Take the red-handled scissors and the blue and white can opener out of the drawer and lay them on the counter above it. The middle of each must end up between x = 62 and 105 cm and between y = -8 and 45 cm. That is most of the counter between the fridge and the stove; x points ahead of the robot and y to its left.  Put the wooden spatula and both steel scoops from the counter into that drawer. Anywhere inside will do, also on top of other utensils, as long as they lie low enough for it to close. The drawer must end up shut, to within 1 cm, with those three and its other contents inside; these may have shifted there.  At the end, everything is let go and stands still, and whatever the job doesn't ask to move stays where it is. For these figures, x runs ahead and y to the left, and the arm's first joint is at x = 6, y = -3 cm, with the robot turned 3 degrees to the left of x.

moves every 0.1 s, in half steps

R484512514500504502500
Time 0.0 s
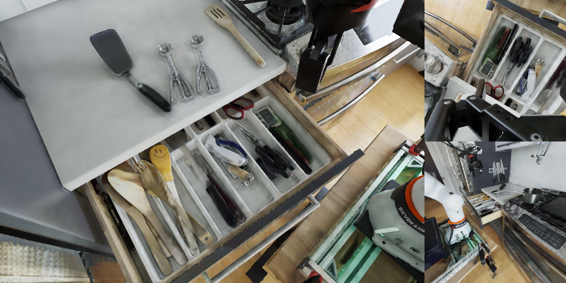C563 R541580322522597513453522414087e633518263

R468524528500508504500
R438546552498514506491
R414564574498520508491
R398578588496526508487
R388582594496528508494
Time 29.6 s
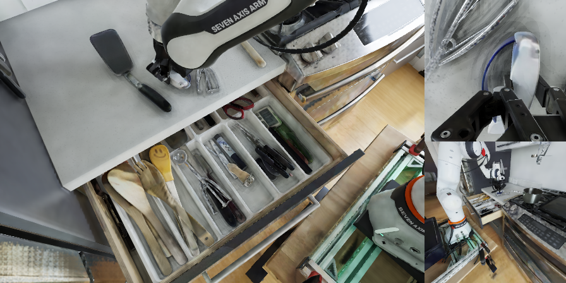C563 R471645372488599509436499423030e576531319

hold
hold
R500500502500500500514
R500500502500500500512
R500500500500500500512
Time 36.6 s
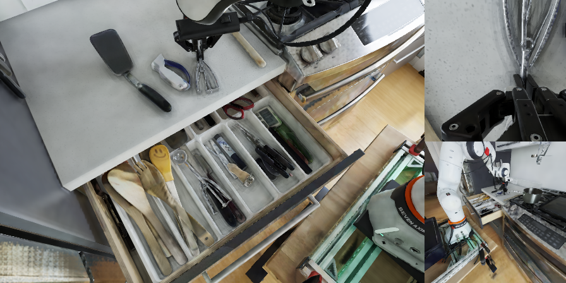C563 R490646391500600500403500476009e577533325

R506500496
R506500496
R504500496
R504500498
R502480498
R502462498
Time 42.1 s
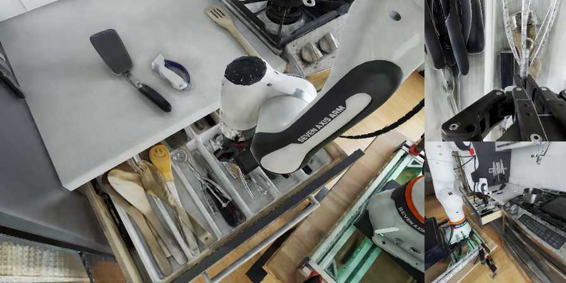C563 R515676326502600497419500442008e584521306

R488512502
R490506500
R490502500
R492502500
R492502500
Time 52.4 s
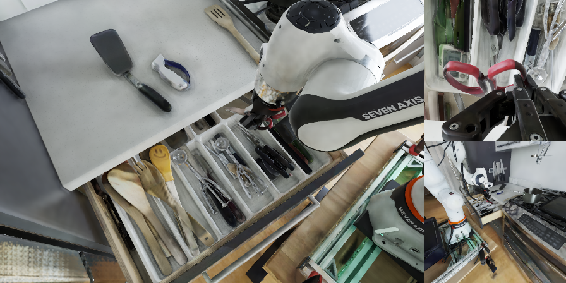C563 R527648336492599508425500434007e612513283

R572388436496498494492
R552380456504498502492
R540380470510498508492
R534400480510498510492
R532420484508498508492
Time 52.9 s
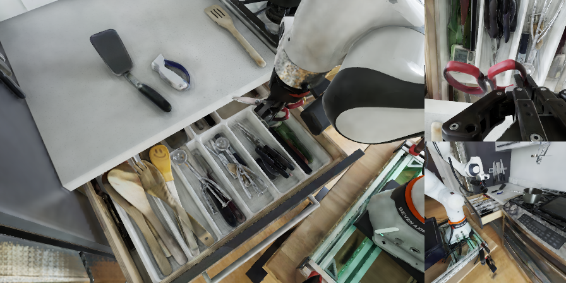C563 R531628332490599511426500433007e631516269

R530448486506498504492
R526466488
R524484488
R524496488
R522500488
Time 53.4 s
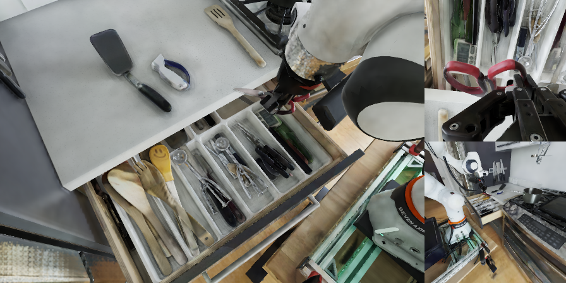C563 R532622332488598513425499433007e637518265

R522502488
R522502488
R522502488
R518500490
R512498492
R506498496
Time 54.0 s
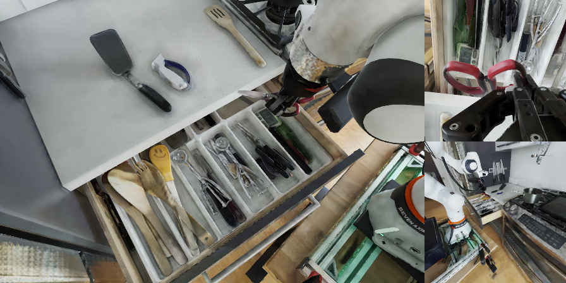C563 R534622330489599512426500433007e638519264

hold
hold
hold
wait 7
R482504520504500504492
R466506538506498508492
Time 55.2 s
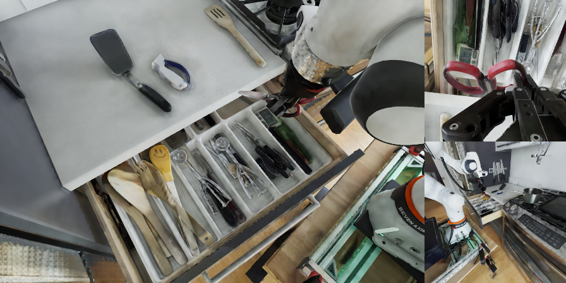C563 R534622330488598513426500432007e638519264

R440508572512496512492
R420514602514494514492
R406516626518492516492
R398520636518490516492
R394524640518490516492
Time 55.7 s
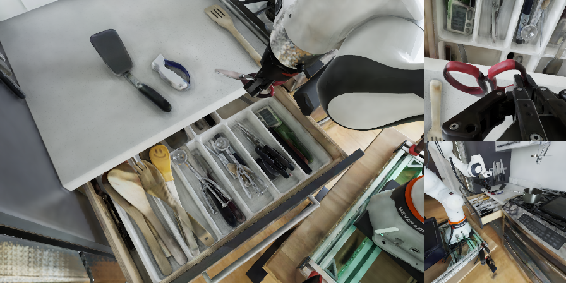C563 R520624346476595522429498429007e625515273

R392524640518490516492
R390524640518490516492
R390522640518490516492
R394526634520488518492
R400530628520488518492
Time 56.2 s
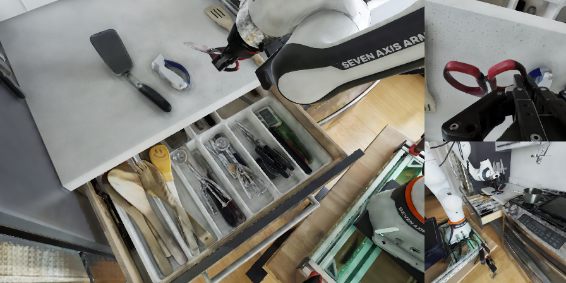C563 R502627368464588530434499425007e605514291

R420548606514492514492
R436564586508496508492
R454566558504498504492
R466562540
R476550526
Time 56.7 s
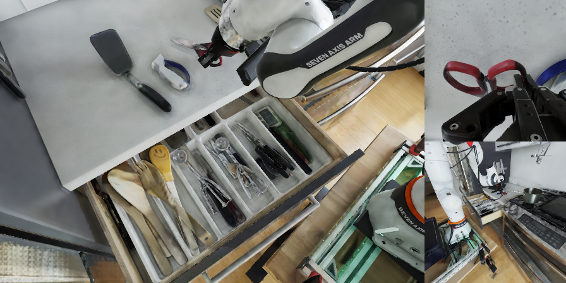C563 R494638380461586533437501423007e593518306

R482542516
R484532510
R488528506
R492522504
R496518504
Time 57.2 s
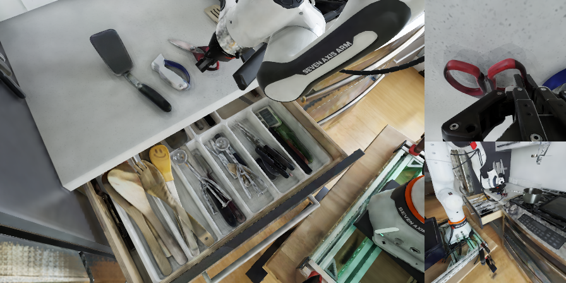C563 R492642381460585533437500423007e589520310

R496514504
R498512504
R498512504
R498510502
R498510502
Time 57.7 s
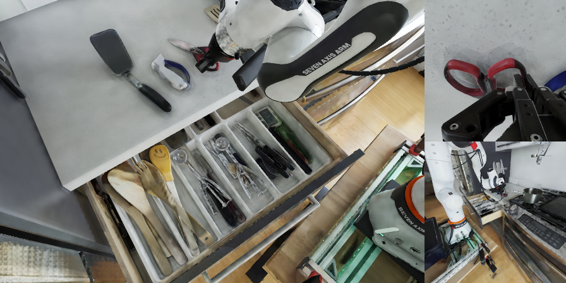C563 R492643381460585533437500423007e588521310

R498508502
R500506502
hold
hold
hold
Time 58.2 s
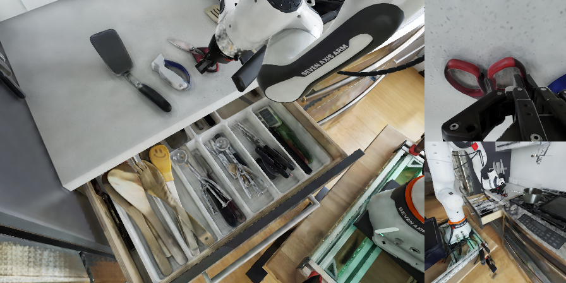C563 R492644382460585533436500423008e588521311

hold
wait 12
R500498498500500500517
R500498498500500500517
R500498498500500500517
R500498498500500500509
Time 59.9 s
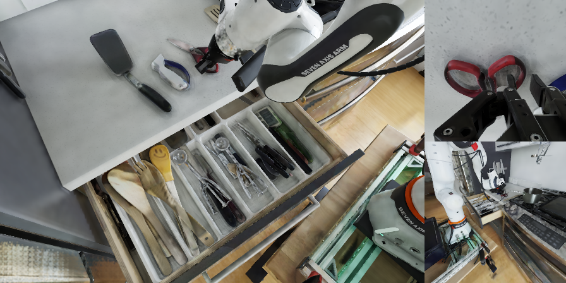C563 R492644382460585533436500423024e588521311

hold
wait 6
R512478490
R522458482
R528432480
R536414482
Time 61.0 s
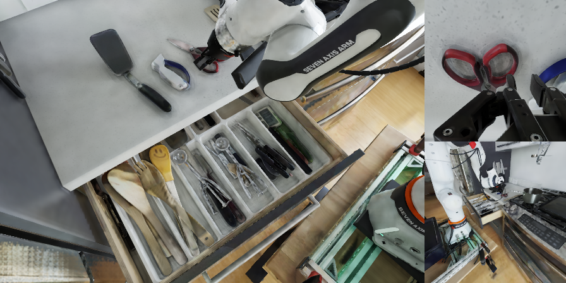C563 R491638380458584533436499423025e591519308

R542422498496502492500
R546438512492504488500
R552466536482510480506
R552488556474514474506
R548498574468516472509
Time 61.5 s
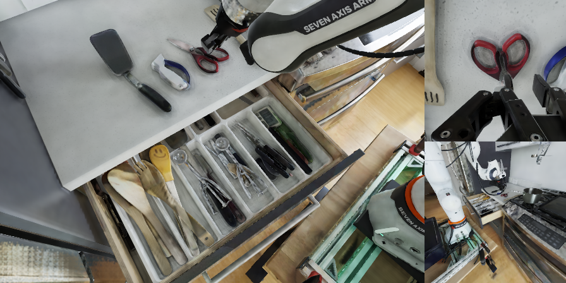C563 R500628384469591529431499428031e598516301

R540504586464516472500
R536512594462518472509
R530520598460518472505
R524524598458518472509
R520526598458518472500
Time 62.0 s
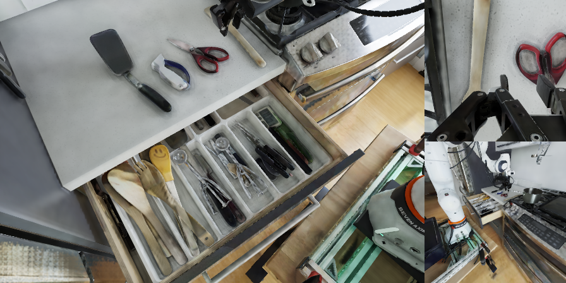C563 R511626398491599511421500438042e594519310

R516526594460518476508
R512526590462518478500
R506526578468516482505
R502524568470514484500
R496522554476512488500
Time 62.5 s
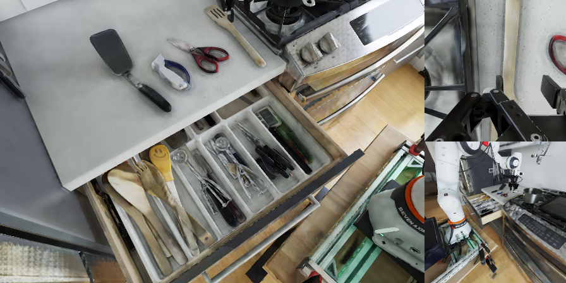C563 R517627411506600493416502446050e586529326

R492520544480510492500
R490520532486508496500
R490518522490506498500
R490518514492504500500
R492516508492502502500
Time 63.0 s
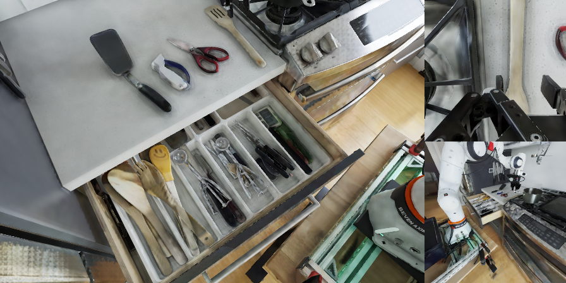C563 R517628415510599488414502449050e583534332

R492516506494502502500
R494516504494502502500
R494516504494502502500
R496512504
R498506504
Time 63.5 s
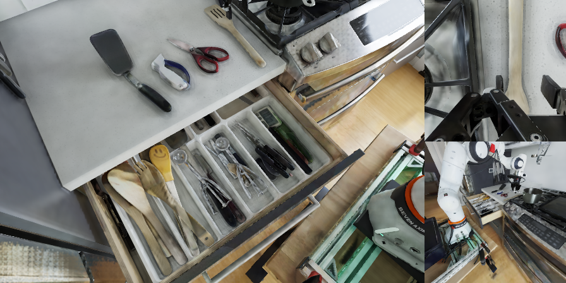C563 R516630416509598485414501450050e582536334

hold
hold
R500496496
R500496496
R502498496
R502498496
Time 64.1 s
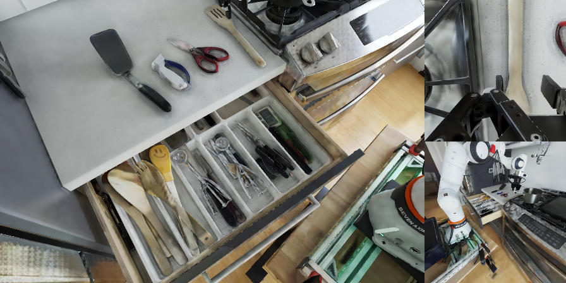C563 R516630416509598485413500450050e581537334

R502498496
R502498496
R502498496
R502498496
R502498496
R502498496
R502498496
R502498496
hold
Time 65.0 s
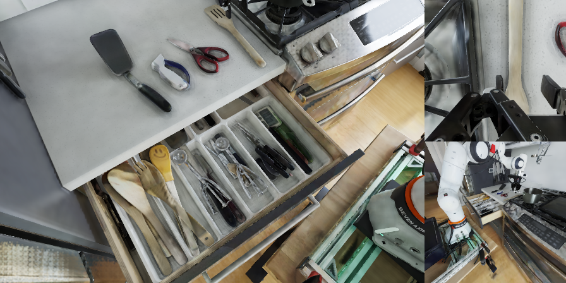C563 R516630416509598485414500449050e582537334

hold
R500502496
hold
hold
hold
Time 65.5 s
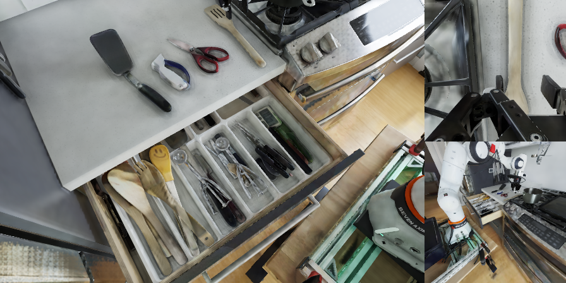C563 R516630416509598484414500449050e582537334

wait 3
R502522496500498500500
R502544490500496500500
R504562486
R504572488
R504566492
